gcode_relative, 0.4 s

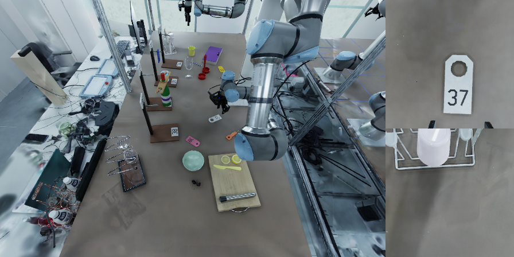R 518 -849 234, 5 -5 -100, 29 -96 6, 88. L 205 251 80, -1 -1 -100, 52 -85 0, 60. Camera 403 1107 996, 1 -59 -80, -100 -4 2

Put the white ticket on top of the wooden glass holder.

T2 G91 G1 X0.2 Y-1.5 Z-3.7 A0.4 B-0.5 C0.0 S61.2
